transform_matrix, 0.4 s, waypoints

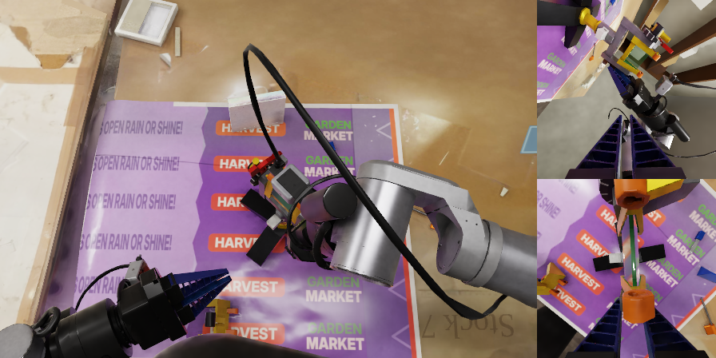R 338 -34 142, 19 26 -95, 82 -58 1, 27. L 224 80 206, 65 -75 -7, 50 36 79, 14. Camera 153 -4 862, 34 7 -94, 21 -98 0
right matrix: 0.547 0.815 0.190 0.338 0.774 -0.579 0.256 -0.034 0.319 0.007 -0.948 0.142; gripper: 0.027
left matrix: 0.569 0.498 0.654 0.224 0.551 0.359 -0.753 0.080 -0.610 0.789 -0.070 0.206; gripper: 0.014

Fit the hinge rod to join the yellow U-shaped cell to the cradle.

right matrix: 0.546 0.816 0.191 0.335 0.775 -0.578 0.255 -0.039 0.318 0.009 -0.948 0.155; gripper: 0.028
left matrix: 0.571 0.497 0.654 0.224 0.550 0.359 -0.754 0.080 -0.610 0.790 -0.069 0.206; gripper: 0.015
